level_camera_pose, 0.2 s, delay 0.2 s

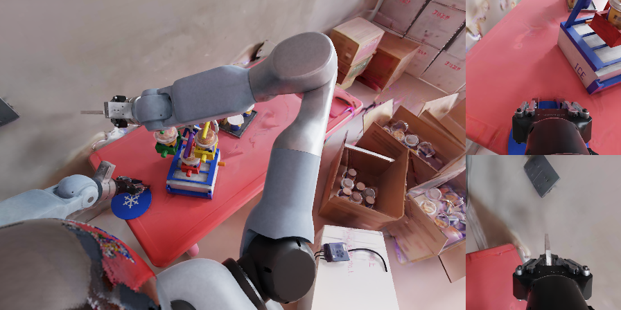R -401 583 549, -74 50 45, 1 -66 75, 11. L -347 871 439, 29 82 50, 87 -1 -49, 40. Camera 883, 0 83 55, 100 0 0
R400646387426550545501434575011 L413718360529582550587499451040

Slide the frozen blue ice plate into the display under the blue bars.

R400646387426550545501434575000 L410718352529582550587499450040
